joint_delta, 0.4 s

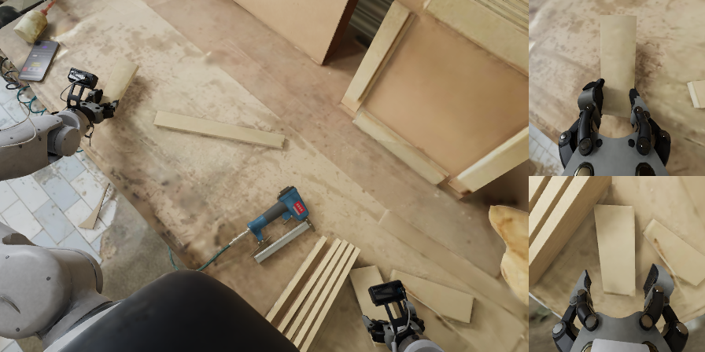R joints 56 -32 -77 -122 -4 -2 25, 361 -244 67, 28 31 -91, 81 -58 5, 98. L joints -15 16 51 -83 -3 3 9, 305 735 45, 71 40 -57, 43 -90 -9, 39. Camera 205 4 915, 25 22 -94, 66 -75 0

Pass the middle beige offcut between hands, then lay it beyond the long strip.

R436485508534459488454501 L489470552522470495537462
